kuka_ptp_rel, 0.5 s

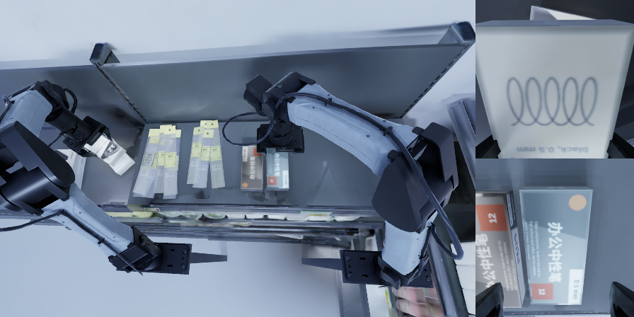R joints 43 118 102 -74 0 43, 290 -43 104, -1 0 -100, -1 -100 0, 71. L joints 33 116 93 -68 0 -27, 320 519 73, -1 -1 -100, 87 -49 -1, 63. Camera 11 -2 710, 38 11 -92, 4 -99 -10

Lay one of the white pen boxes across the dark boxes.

R: PTP_REL {A1 -5.50, A2 -6.05, A3 -8.70, A4 4.55, A5 -0.25, A6 8.58}
R: GRIP(72.5)
L: PTP_REL {A1 -5.32, A2 -4.90, A3 -6.98, A4 2.11, A5 -0.12, A6 8.45}
L: GRIP(30.4)
